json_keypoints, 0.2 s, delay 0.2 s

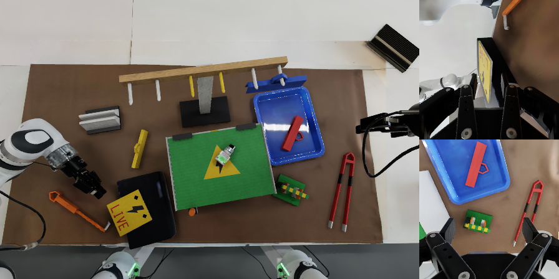R 546 -424 382, -1 -1 -100, -12 -99 1, 87. L 355 421 95, -73 -62 -29, 22 19 -96, 40. Camera 454 18 866, 15 -2 -99, 0 -100 2
{"right": {"points": [547.6, -423.5, 501.5, 552.5, -370.9, 381.1, 539.7, -477.6, 381.9]}, "left": {"points": [443.2, 494.9, 129.8, 362.1, 426.7, 65.9, 348.8, 415.3, 123.4]}}

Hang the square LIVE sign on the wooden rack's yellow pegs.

{"right": {"points": [547.6, -423.5, 501.5, 552.5, -370.9, 381.1, 539.7, -477.5, 381.9]}, "left": {"points": [438.7, 492.8, 128.0, 357.7, 424.4, 64.2, 344.4, 412.9, 121.7]}}
